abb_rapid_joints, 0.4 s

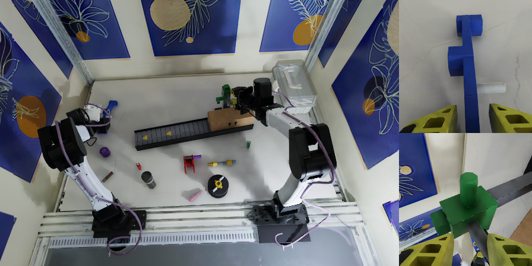R joints 10 94 59 6 -22 90, 458 -161 181, 72 51 -47, -49 -10 -87, 27. L joints 26 114 56 16 25 21, 461 445 39, 78 -9 -62, -11 -99 0, 25. Camera -196 -23 941, 53 1 -85, -3 -100 -3
T_ROB_R: MoveAbsJ [10.2,94.1,58.6,6.3,-22.4,89.7], vmax, fine, tool0;
T_ROB_R: g_MoveTo 27.0;
T_ROB_L: MoveAbsJ [25.5,113.8,56.0,15.6,24.7,21.4], vmax, fine, tool0;
T_ROB_L: g_MoveTo 24.9;

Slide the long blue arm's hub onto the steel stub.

T_ROB_L: MoveAbsJ [25.3,114.0,55.8,16.9,23.7,20.8], vmax, fine, tool0;
T_ROB_L: g_MoveTo 23.9;
